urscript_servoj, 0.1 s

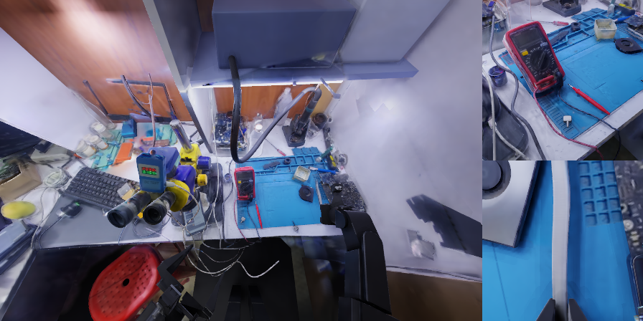R joints 17 -1 -22 -99 -3 20 60, 365 -297 33, 38 -1 -92, -3 -100 0, 7. L joints -28 -48 -77 123 5 51 11, 192 112 202, 80 -50 -32, -53 -85 0, 100. Torso joints 0. Base. Camera 219 22 654, 51 2 -86, 3 -100 0
servoj([0.2990, -0.0108, -0.3887, -1.7192, -0.0554, 0.3547, 1.0389]) # right
rq_move(237) # right
servoj([-0.4829, -0.8433, -1.3475, 2.1438, 0.0907, 0.8951, 0.1893]) # left
rq_move(1) # left
set_torso([0.000])
set_base([0.000, 0.000, 0.0000])

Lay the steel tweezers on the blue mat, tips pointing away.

servoj([0.3042, -0.0100, -0.3761, -1.7394, -0.0760, 0.3272, 1.0455]) # right
rq_move(255) # right
rq_move(2) # left
set_base([0.000, 0.000, 0.0001])
